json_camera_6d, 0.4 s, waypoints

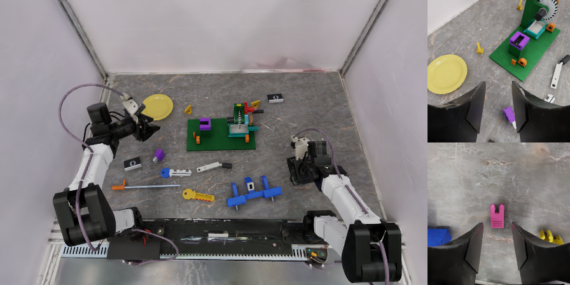R 317 127 981, -10 0 100, 97 -24 10, 45. L -215 -70 928, 74 -40 54, 64 67 -38, 39. Camera 962, -3 -48 -88
{"right": {"position": [0.317, 0.127, 0.981], "rotation": [-0.236, -0.971, -0.024, 0.967, -0.238, 0.097], "gripper": 0.045}, "left": {"position": [-0.215, -0.070, 0.928], "rotation": [0.203, -0.628, -0.752, 0.641, 0.665, -0.382], "gripper": 0.039}}

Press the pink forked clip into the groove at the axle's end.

{"right": {"position": [0.317, 0.131, 0.995], "rotation": [-0.236, -0.971, -0.036, 0.966, -0.238, 0.096], "gripper": 0.044}, "left": {"position": [-0.215, -0.070, 0.929], "rotation": [0.203, -0.628, -0.752, 0.641, 0.666, -0.382], "gripper": 0.040}}
